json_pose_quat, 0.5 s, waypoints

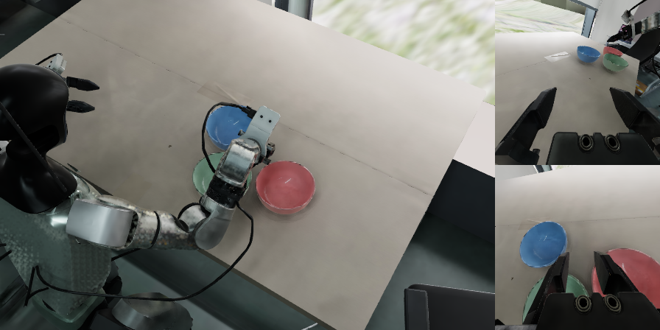R 399 -188 113, 74 17 -66, 8 -98 -16, 36. L 297 219 118, 55 -79 -27, -77 -61 20, 82. Camera -242 -575 1022, 50 33 -80, 55 -83 0
{"right": {"position": [0.399, -0.188, 0.113], "rotation": [0.091, -0.910, -0.001, -0.404], "gripper": 0.036}, "left": {"position": [0.297, 0.219, 0.118], "rotation": [0.334, 0.742, -0.291, 0.504], "gripper": 0.082}}

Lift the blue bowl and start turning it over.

{"right": {"position": [0.439, -0.152, 0.093], "rotation": [0.098, -0.925, 0.094, -0.354]}}
